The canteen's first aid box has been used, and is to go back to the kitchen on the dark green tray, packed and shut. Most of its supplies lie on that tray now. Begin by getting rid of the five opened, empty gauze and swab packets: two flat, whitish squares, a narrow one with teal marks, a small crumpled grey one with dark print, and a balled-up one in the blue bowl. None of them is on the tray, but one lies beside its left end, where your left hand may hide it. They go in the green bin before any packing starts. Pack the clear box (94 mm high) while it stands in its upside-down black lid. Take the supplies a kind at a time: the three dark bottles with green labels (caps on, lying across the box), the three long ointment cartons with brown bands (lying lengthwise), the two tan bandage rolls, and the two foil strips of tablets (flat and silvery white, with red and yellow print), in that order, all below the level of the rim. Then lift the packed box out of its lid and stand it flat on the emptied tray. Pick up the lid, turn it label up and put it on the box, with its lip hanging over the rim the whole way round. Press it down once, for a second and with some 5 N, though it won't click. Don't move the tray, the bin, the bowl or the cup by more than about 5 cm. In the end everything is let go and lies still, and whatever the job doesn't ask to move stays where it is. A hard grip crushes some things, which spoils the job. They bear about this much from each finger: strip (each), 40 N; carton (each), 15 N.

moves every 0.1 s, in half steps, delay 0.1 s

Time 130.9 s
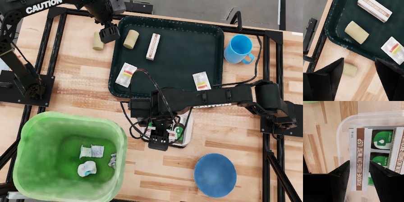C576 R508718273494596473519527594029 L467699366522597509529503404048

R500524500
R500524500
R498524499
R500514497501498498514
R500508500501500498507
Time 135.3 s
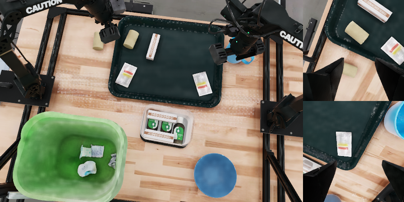C576 R567701334489599490595513527073 L467700367522597509529502404048

L532506506496478502500
L542510507494472500500
L549516508493466502500
L553520506490462502500
L557522504492458501500
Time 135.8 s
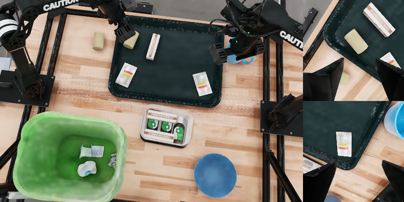C576 R567701334489599490595513527073 L477703368518598509550499414048

L560526504493456502500
L561532503495454503500
L561536497496456502500
L558540494496456502500
L556538493497456500500
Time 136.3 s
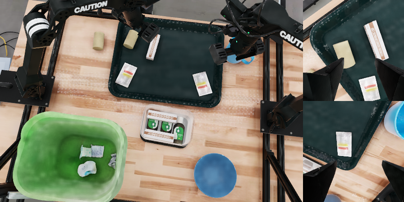C576 R567701334489599490595513527073 L492711369511599511579498439048

L550540491497460500500
L545538491497464500500
L538534490497468500500
L529528491500474500500
L522522493500480500500
